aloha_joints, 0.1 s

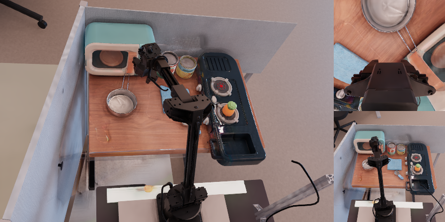R joints 10 28 -11 -5 60 -123, 416 60 91, 18 -4 -98, 71 70 10, 42. Camera -197 246 890, 50 -25 -83, -14 -97 21
[0.177, 0.489, -0.186, -0.086, 1.056, -2.143, 0.74]

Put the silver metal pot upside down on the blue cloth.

[0.288, 0.579, -0.272, -0.123, 1.042, -2.430, 0.68]
